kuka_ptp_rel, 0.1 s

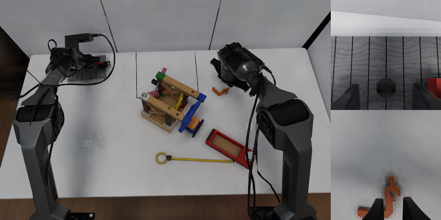R joints 16 129 -105 -17 62 73, 480 -231 72, 17 -20 -97, -76 -65 0, 17. L joints 2 139 -114 5 38 -7, 598 332 57, 51 5 -86, 9 -100 -1, 45. Camera 1 4 861, 43 1 -90, -3 -100 -2

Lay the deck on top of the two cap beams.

R: GRIP(15.4)
L: PTP_REL {A1 0.02, A2 0.58, A3 -0.65, A4 -0.03, A5 0.02, A6 0.05}
L: GRIP(46.1)
